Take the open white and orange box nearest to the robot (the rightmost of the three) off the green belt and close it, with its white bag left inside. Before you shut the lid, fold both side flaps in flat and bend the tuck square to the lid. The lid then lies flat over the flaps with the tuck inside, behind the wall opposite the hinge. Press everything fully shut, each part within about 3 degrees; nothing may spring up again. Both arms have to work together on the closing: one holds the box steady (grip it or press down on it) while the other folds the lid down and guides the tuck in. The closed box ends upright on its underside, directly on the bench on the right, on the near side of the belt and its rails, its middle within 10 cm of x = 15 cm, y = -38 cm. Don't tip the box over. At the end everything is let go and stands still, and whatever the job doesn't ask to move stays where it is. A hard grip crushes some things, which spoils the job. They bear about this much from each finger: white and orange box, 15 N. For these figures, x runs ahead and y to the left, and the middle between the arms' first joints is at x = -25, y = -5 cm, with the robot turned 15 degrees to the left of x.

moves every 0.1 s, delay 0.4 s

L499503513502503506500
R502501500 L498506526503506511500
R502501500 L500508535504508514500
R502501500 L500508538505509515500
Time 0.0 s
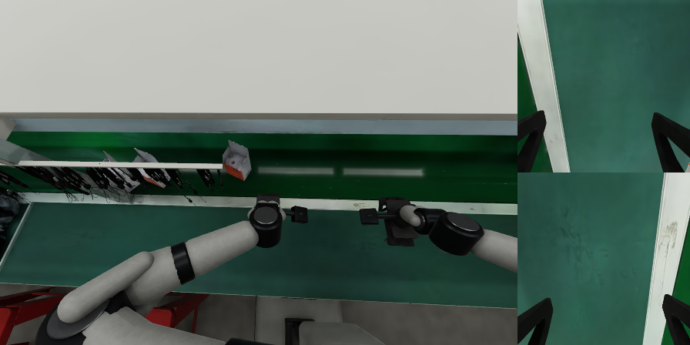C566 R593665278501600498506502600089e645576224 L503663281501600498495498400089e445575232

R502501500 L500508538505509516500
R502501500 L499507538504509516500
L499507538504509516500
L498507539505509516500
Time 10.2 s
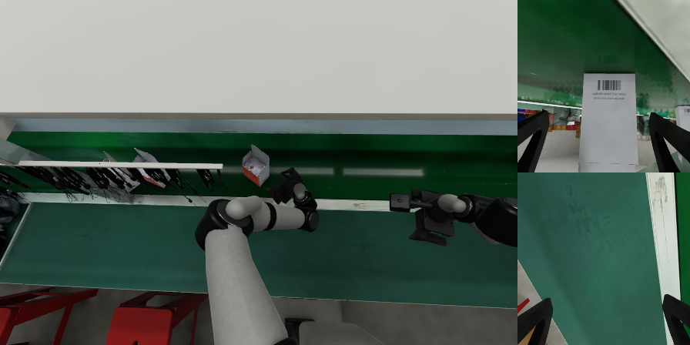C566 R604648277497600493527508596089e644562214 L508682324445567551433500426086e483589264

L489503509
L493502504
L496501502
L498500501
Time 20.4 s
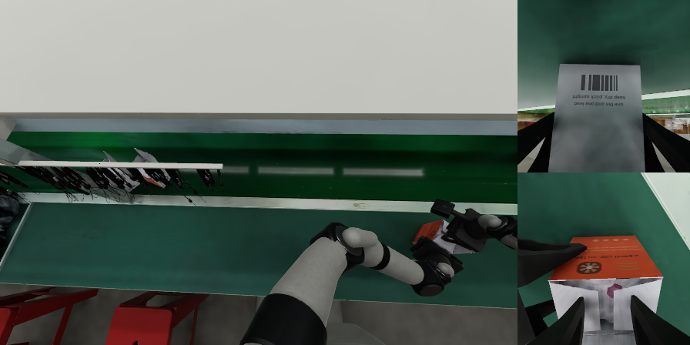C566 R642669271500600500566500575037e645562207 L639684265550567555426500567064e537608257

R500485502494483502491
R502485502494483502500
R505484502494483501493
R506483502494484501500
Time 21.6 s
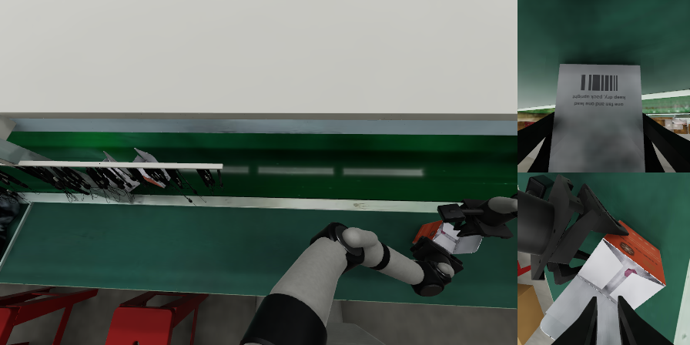C566 R640655270496596471506529596016e644559207 L639684265550567555426500567064e537608257

R506487501494482501500
R506487499494482501500
R509488498493483501500
R510490497493483501500
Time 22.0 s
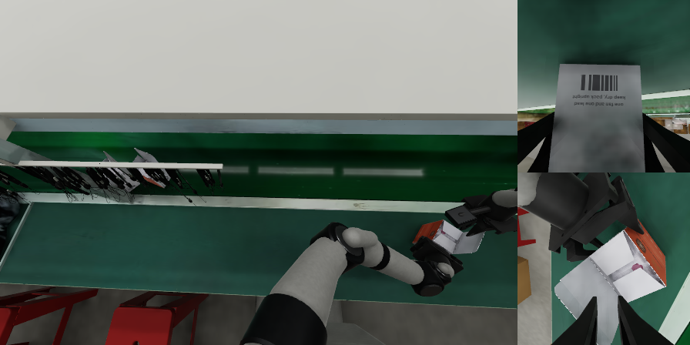C566 R641651270500593463484536592016e644559208 L639684265550567555426500567064e537608257

R510496496494484501500
R509500496494487500500
R509502496495490499500
R506501499498494499500
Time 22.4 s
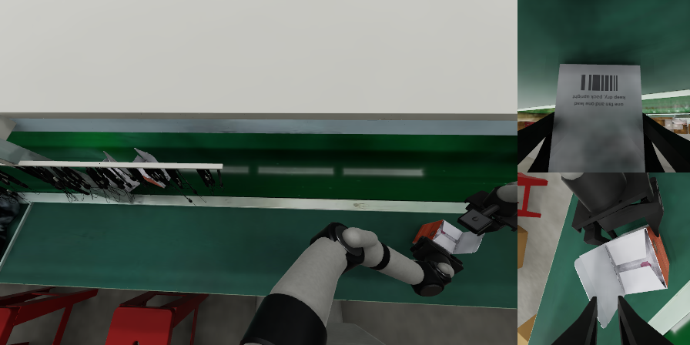C566 R643645269507589455457543579016e645560211 L639684265549567555426500567064e537608257

R505500500498494499500
R506502498497493499500
R505501500497491499500
R505499502498491500500
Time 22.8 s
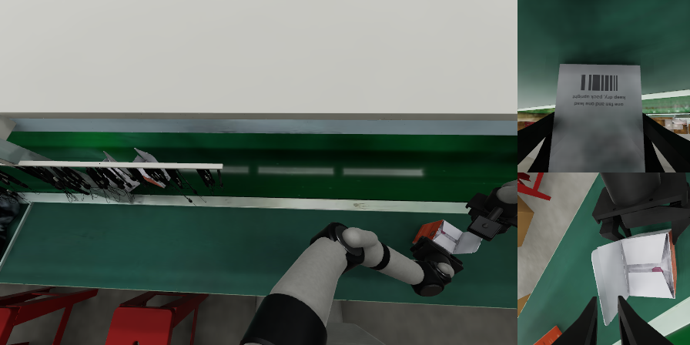C566 R645646268513586451444547568016e645562214 L639684265549567555426500567064e537608257

R505499501498493499500
R505498501499497498500
R504497501
R504496502
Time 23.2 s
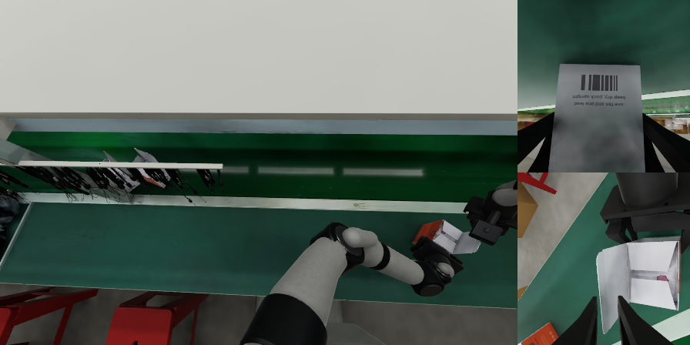C566 R646648266515585449438548562016e644562216 L639684265549567555426500567064e537608257

R504497501
R503498501
R502499500
hold
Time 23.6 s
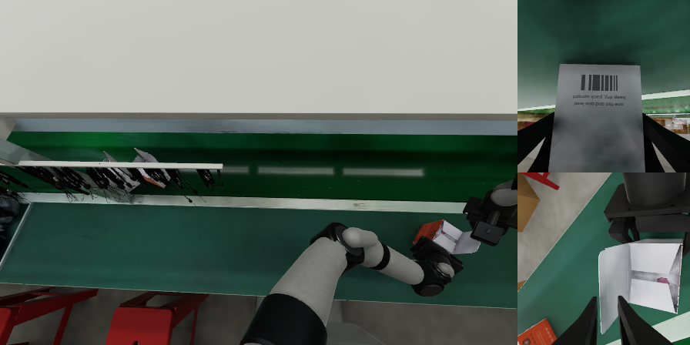C566 R646648266517584448434549557016e643562218 L639684265549567555426500567064e537608257

hold
R504506498
R506514495
R507522493500500499500
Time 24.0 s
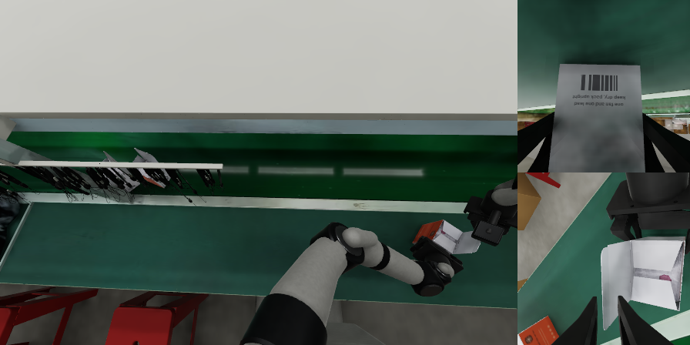C566 R647647267519584449435550557016e643562218 L639684265549567555426500567064e537608257

R507525491
R505521494499501500500
R504510496496501496500e494500511
R504502495493500493500e491497513
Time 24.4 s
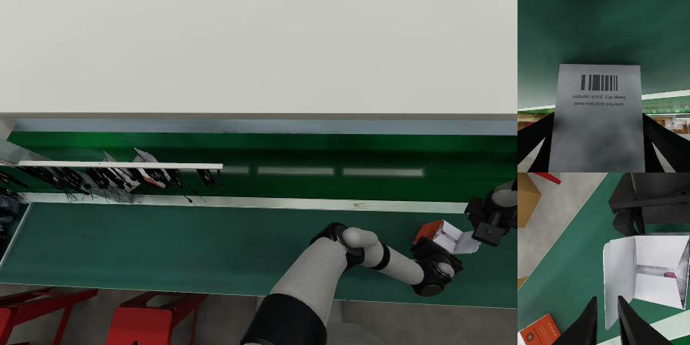C566 R649649267520584449435550557016e643562218 L639684265549567555426500567064e537608257

R503498499494500492500
R503497502495500492500
R505501497493501491500
R504504495492501491500
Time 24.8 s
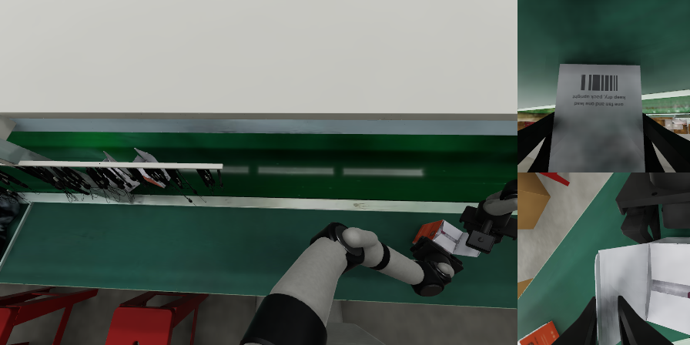C566 R652657262523581445437555555016e643565220 L639684265550567555426500567064e537608257

R501501500495500494500
R498499505496500493500
R499501502493501490500
R497502503494500493500
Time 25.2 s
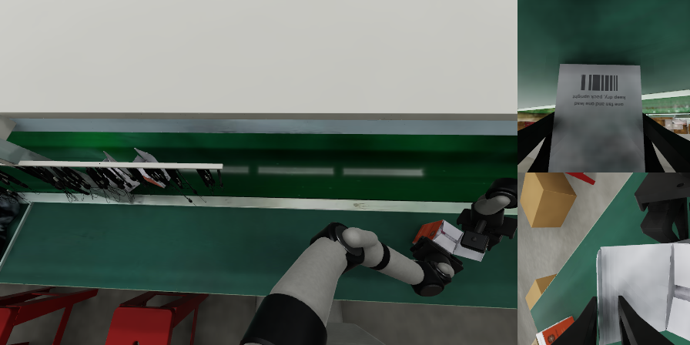C566 R655657259534569436446570546017e640565226 L639684265550567555426500567064e537608257

R493503507498499497500
R494504504
R497504502e492499508
R497503501e493499507
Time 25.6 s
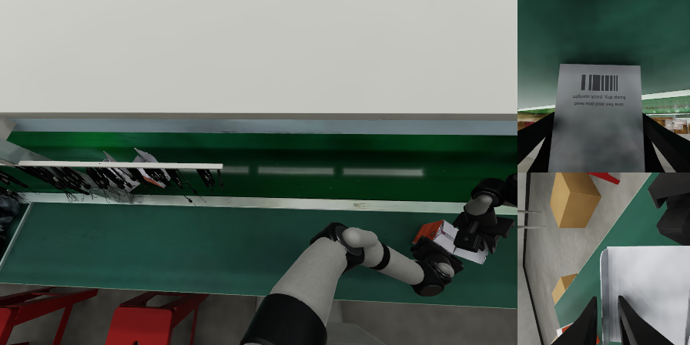C566 R657657258541558430455580540017e635564233 L639684265550567555426500567064e537608257

R496502503
R496502502
R496502502
R496502502
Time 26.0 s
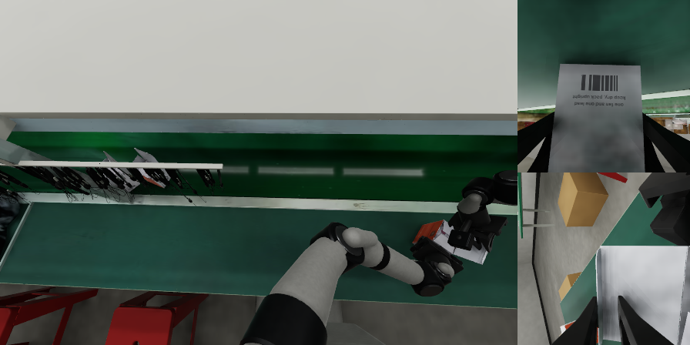C566 R656658259544554428458583536017e631564237 L639684265550567555426500567064e537608257

R497502502
R497502501
R497501501
R497501501
R498501501
hold
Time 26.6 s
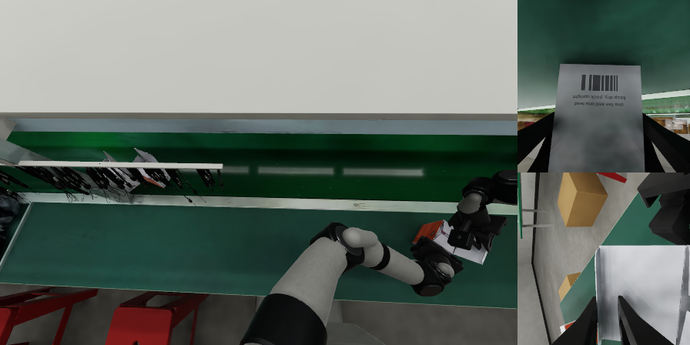C566 R656658259544554428458583537017e630564238 L639684265550567555426500567064e537608257

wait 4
R498502501
R498503502
R498502502
R497502502e490498509
R498499501505500507513e494489499
R498495503511499513513
R501494499513500515507
R507493494512500514500
R510495493512500514500
R511496493512500514500
R511498493512500513500
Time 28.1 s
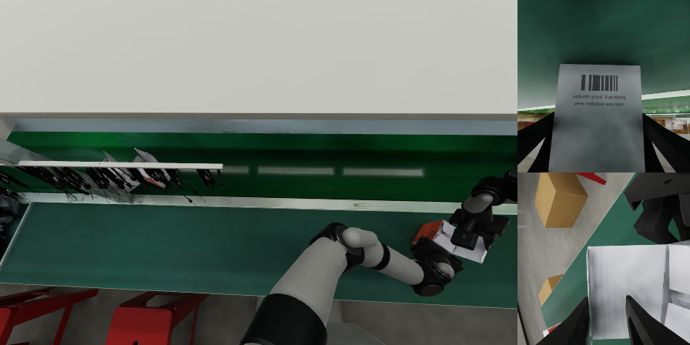C566 R654658261535568435447572546029e630560236 L639684265549567555426500567064e537608257

R511502492511500513500
R510505491511500513500
R510507492510500513500
R510508492510501514500
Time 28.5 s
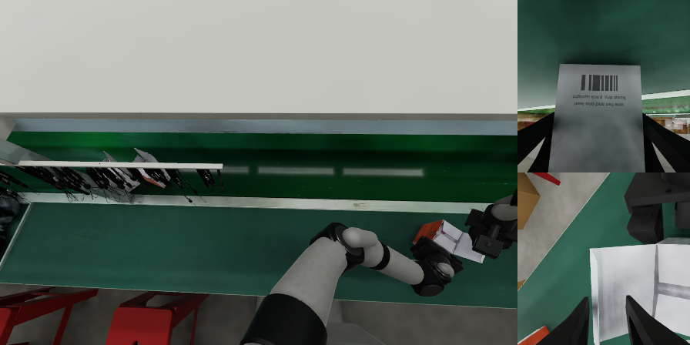C566 R654658260517585451433547558029e634557226 L639684265549567555426500567064e537608257

R509509492511501514500
R505509493511500513500
R501509495510500514500
R497502498509500512500
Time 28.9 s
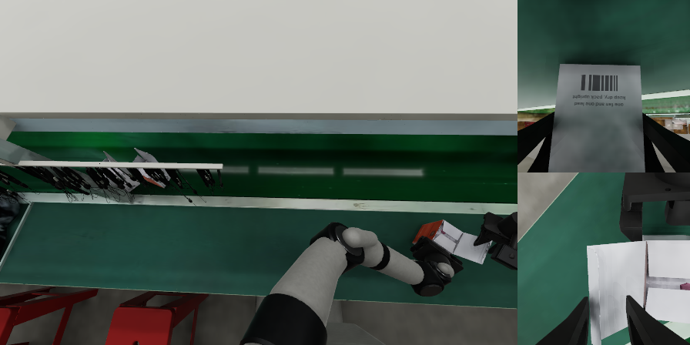C566 R655659260497595469426519564030e638557220 L639684265549567555426500567064e537608257

R495497499507500510500
R495490501501500502500
R493487504496500495500
R489488507493499491500
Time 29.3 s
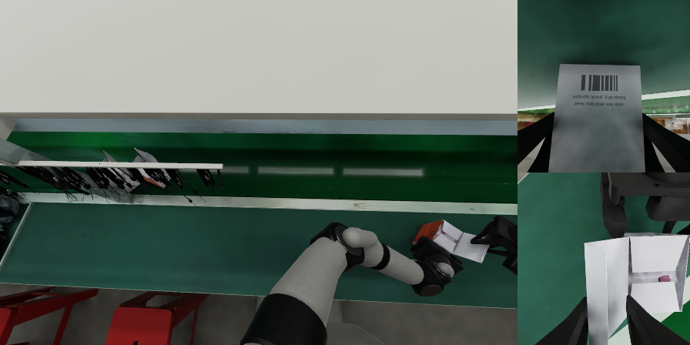C566 R654662262476596488425489565030e640560217 L639684265549567555426500567064e537608257

R486491512492498490500
R486497512493498490500
R486501512494498491500e497499507
R488508509496499494500
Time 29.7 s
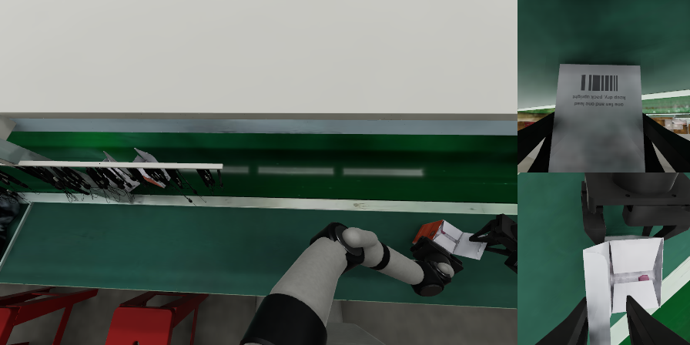C566 R651658264472596490427486567030e640559216 L639684265549567555426500567064e537608257

R488512509
R491518503
R492520503
R496519501
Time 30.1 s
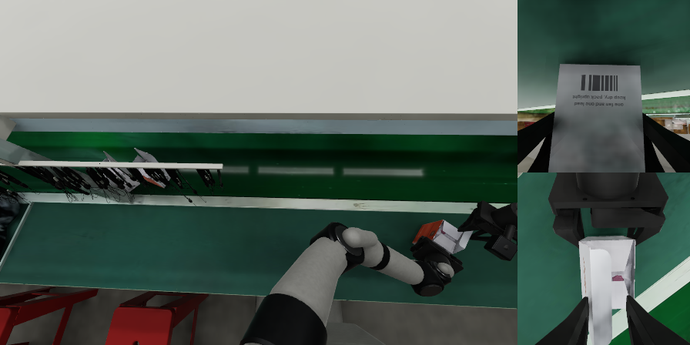C566 R643656271482597482425498566030e638557220 L639684265549567555426500567064e537608257

R500517499
R503514499
R506513498
R507512497
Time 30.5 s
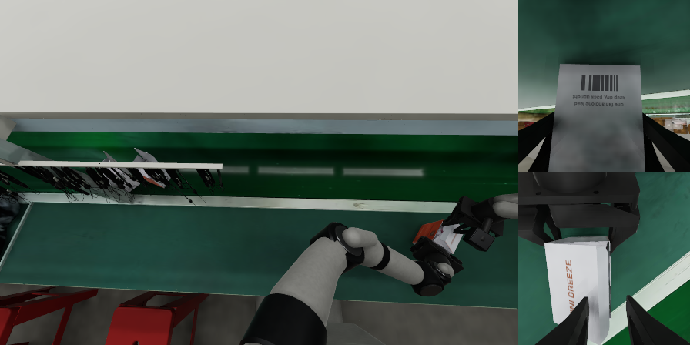C566 R638662275482597482425499566030e638560224 L639684265549567555426500567064e537608257

R508511496
R508507496
R508504497
R508486497
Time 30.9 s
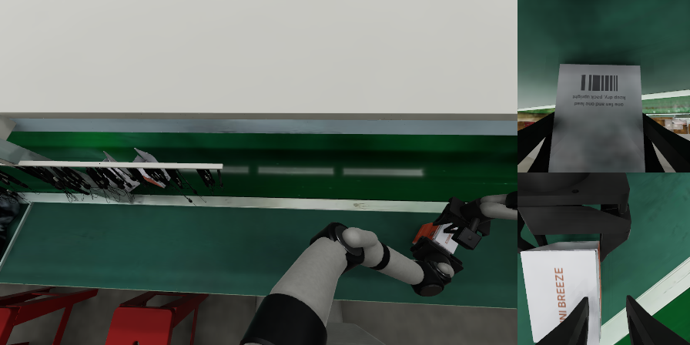C566 R636667276481596481425498566030e638562226 L639684265549567555426500567064e537608257

R508468497
R508473497
R508490497
R506503492
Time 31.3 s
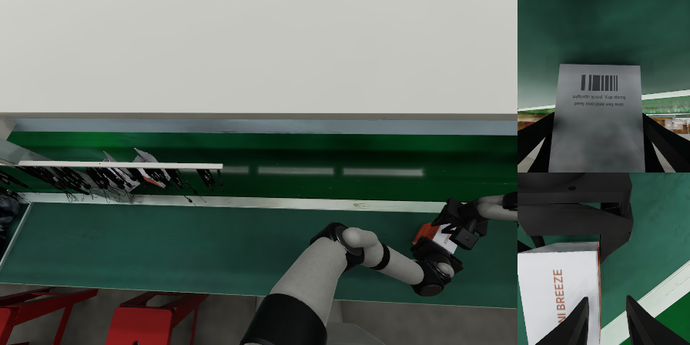C566 R636668276481596481425498566030e638563227 L639684265549567555426500567064e537608257

R506503492498499498500
R506503492
R506503493
R505502494
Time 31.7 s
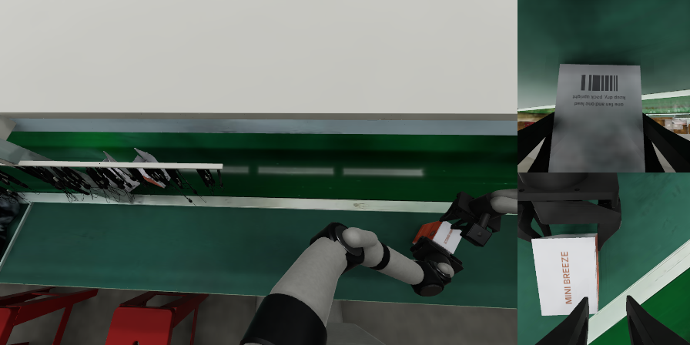C566 R637659278482597483425498566030e637559224 L639684265549567555426500567064e537608257

R505501496
R503500498
hold
hold
